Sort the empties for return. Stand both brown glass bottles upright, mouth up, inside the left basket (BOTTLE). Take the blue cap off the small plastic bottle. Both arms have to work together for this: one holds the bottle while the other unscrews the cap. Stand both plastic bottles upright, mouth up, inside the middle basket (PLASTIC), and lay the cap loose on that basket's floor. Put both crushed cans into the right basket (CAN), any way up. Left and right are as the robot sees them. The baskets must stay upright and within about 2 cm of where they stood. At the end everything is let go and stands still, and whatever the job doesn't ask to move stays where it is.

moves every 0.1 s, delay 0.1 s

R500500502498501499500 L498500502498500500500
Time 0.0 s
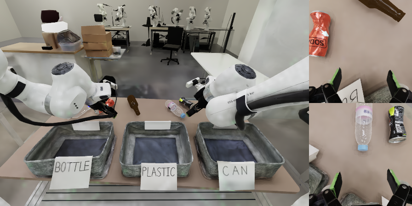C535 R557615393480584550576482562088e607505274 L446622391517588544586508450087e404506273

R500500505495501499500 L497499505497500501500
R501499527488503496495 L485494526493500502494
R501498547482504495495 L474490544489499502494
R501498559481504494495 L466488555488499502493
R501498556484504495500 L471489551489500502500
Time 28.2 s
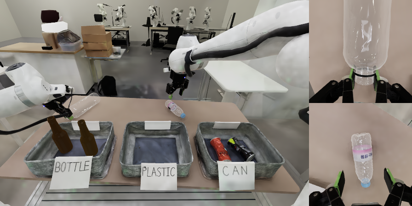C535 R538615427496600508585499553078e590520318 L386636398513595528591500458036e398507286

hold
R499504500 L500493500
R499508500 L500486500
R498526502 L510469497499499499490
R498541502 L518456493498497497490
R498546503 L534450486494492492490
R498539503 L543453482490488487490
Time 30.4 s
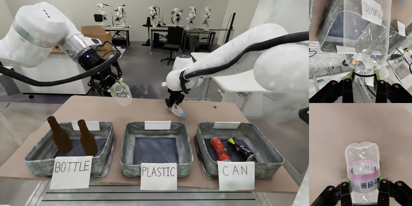C535 R537639429495600507584500554045e588527326 L479567361571566477564453562036e395507264

L554471479478492493490
L555476479476493494490
L557479479475493495490
L558490479474494495490
L556501480474495495490
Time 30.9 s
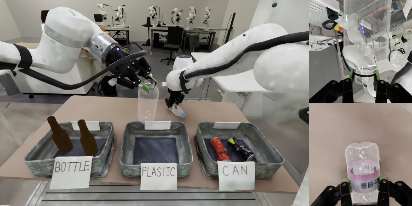C535 R537639429495600507584500554045e588527326 L510556348581543461550483585036e400506271

L545526484481497497490
L535542488488498498490
L519548494495499499490
L510546498
L503534501
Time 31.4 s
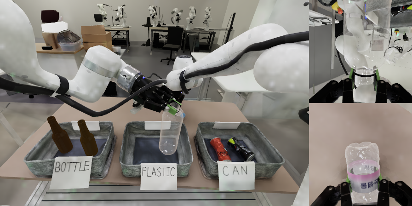C535 R537639429495600507584500554044e588527326 L526579341583532455547500588036e409506280

L501523501
L501510502
L500505502
L500499502
hold
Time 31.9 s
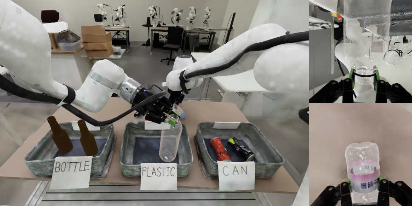C535 R537639429495600507584500554044e588527326 L526586341584531455547500588036e412507284

hold
L499499502
L499499502
hold
hold
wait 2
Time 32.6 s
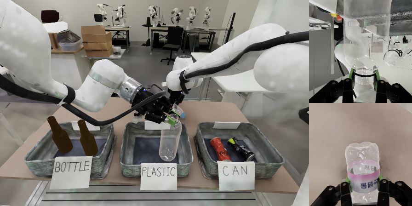C535 R537639429495600507584500554044e588526325 L526586342584532455547499588036e412507284

hold
R500494500 L500499500499500500524
R500487500 L500499500499500500524
R497474492497506503490 L500499500500500500524
R495466485494511506490 L500500500500500500517
R488466470484523513490 L495496502500500500509
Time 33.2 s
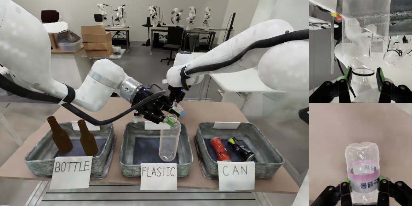C535 R536630426491600504588506547044e589524323 L526586342584532455547500588059e412507284

R484472459477534518490 L490491505
R481475456473534518490 L482482512506501499500
R483476458472532515490 L479478518512502497500
R481474457468531511490 L484483520533506495500
R481474460466530510490 L491491520551511492500
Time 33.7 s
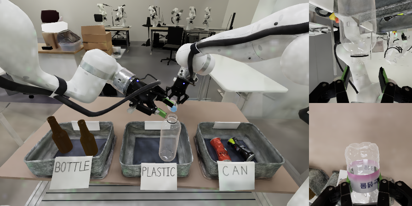C535 R526617404457586472589536473044e595519318 L518578350584537460551474582060e408506280

R483474463462528507490 L498495517554513495500
R483475466459528506490 L499497515551515496500
R490485481473516503490 L497500516550517499500
R495494494489506502490 L498498515549519501500
R497498498497502499490 L497497514548521505500
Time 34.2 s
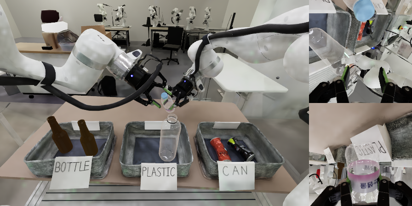C535 R521608391437560452568514428044e598519319 L517575359578561485562422504060e403506272

R498497499 L496497514547522506500
L495498514545525509496
L495498513544526511500
L495497515543528515494
L495496514541528516500
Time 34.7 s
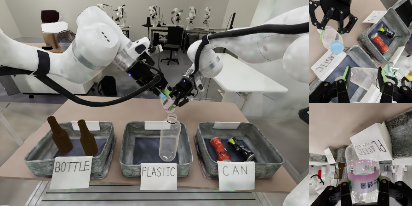C535 R520607391436560452567513427044e598519319 L514573367564576510550469420055e402506268

L495497513538530519500
L495497512537530521500
L495498512535531524500
L495499512534532527500
L496502512530532529500
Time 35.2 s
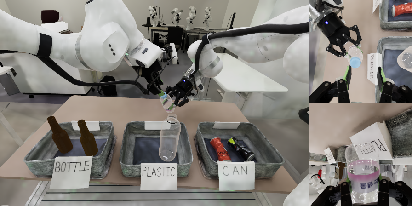C535 R520607391436560452567513427044e598519319 L512572373542584534489542410054e403506266

L499504513527531529500
L503507510515518517500
L503507507504504505500
L502504504
L502501501
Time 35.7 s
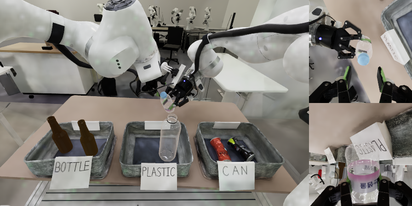C535 R520607391436560452567513427044e598519319 L512575377530584544452554431054e406506268

L502499500
hold
hold
L503505503
L505510507
L509517512500500500494
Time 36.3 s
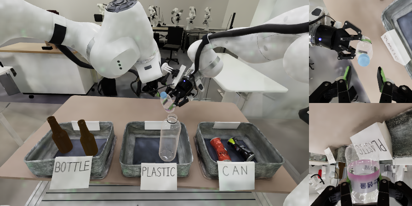C535 R520607391436560452567513427044e598519319 L513577378531584545452554431054e408506270

L510520513500500500494
L508517511501500500495
L506512508
L503507505
L503506503
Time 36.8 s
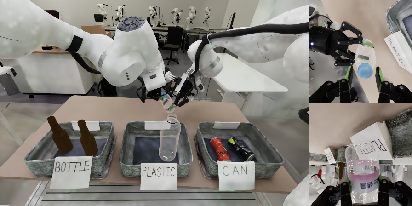C535 R520607391436560452567513427044e598519319 L516585383530584545452554431047e412506276

L502503502500500500460
L501501501500500500460
L501500500500500500460
L500500500500500500464
L500500500500500500470
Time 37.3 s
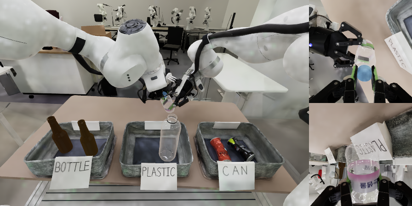C535 R520607391436560452567513427044e598519319 L517586384531584545452554431030e413506277

L500500500500500500470
L500500500496490494470
L500500500493481489490
L500500500489469483490
L500499499485459478490
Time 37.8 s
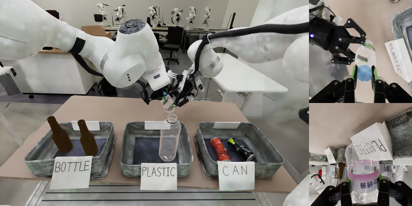C535 R520607391436560452567513427044e598519319 L517586384531584545484551416030e413506277

L500499499484457477490
L499498498484457477490
L499498498484457478490
L499497498484457478490
L499497498485457477490
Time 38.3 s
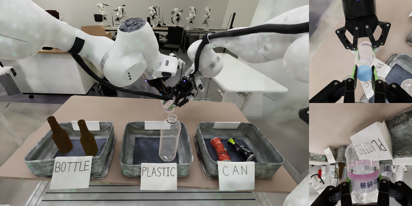C535 R520607391436560452567513427044e598519319 L517585384531584544570512430030e414506276

L499497497485457477490
L499497497485457477490
L499498497484457477490
L499498497484458477490
L498497497484458477490
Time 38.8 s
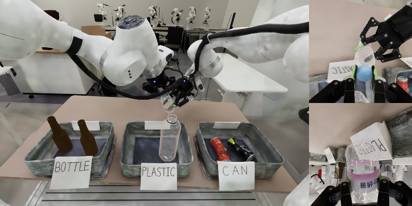C535 R520607391436560452567513427044e598519319 L516584383531584545592462508030e414506274

L498497497488467483490
L499498497492476488490
L500499498496488494490
hold
hold
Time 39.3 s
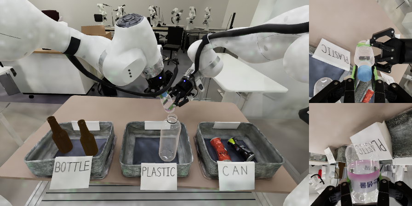C535 R520607391436560452567513427044e598519319 L516583382531584545573449545030e414506271

hold
L497495496
L495490493
L491502479497499500490
L490518468494498501490
L490538460488496501490
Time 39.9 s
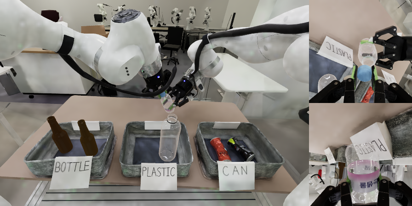C535 R520607391436560452567513427044e598519319 L513585375530586542573451548030e413506267

L489544460484495502490
L488545460482494503490
L487543462482494503490
L485543462482493504490
L484543463481493505490
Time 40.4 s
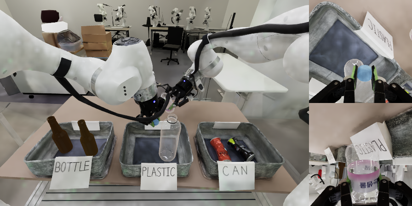C535 R520607391436560452567513427044e598519319 L505609354521597515568475569030e412506266

L482544465483493506490
L484544467484493505490
L488543478490496503490
L494540487495499501490
L499531496
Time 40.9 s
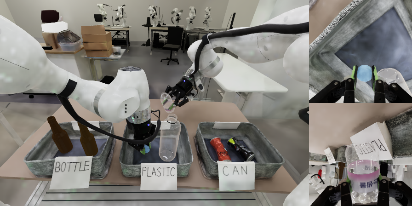C535 R520607391436560452567513427044e598519319 L497632340512599494562497579030e415506272

L501524498
L502512500
L501507500
L501503500
hold
